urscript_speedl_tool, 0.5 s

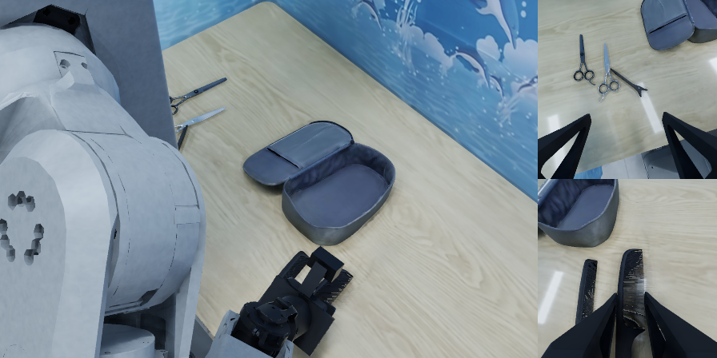R 71 923 473, 41 70 59, 77 8 -63, 35. L -247 830 759, 58 78 25, 40 0 -92, 89. Camera 948, 0 79 61, 100 0 0

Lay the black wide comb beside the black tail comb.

speedl(in_tool([-0.010, -0.003, 0.000, 0.00, 0.00, 0.00]), a=5) # right
rq_move(184) # right
speedl(in_tool([0.000, 0.000, 0.000, 0.00, 0.00, 0.00]), a=5) # left
rq_move(2) # left
